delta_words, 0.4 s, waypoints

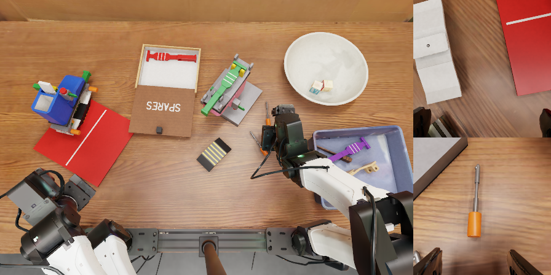R 213 768 270, -1 77 64, 100 1 1, 52. L -350 685 56, -41 86 29, 65 5 76, 80. Camera 816, 1 95 30, 100 -1 0

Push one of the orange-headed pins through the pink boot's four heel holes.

R open 1 L left 78 down 55 near 36 tipaway 3 ccw 14 tipright 1 open 1
